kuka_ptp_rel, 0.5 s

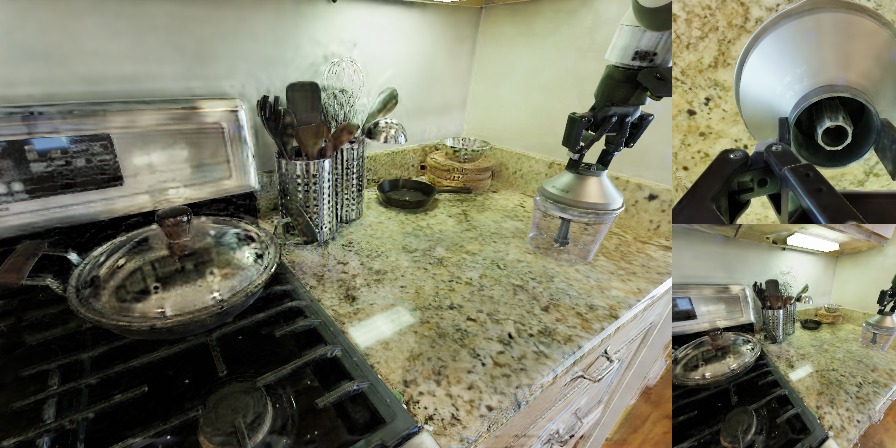R joints -10 -3 -9 -139 0 144 0, 489 -165 174, 12 -4 -99, 32 95 0, 56. Camera 193 502 355, 79 -41 -46, -47 -88 0

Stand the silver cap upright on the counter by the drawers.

PTP_REL {A1 0.01, A2 0.04, A3 0.01, A4 0.06, A5 0.03, A6 0.00, A7 0.01}
GRIP(16.3)
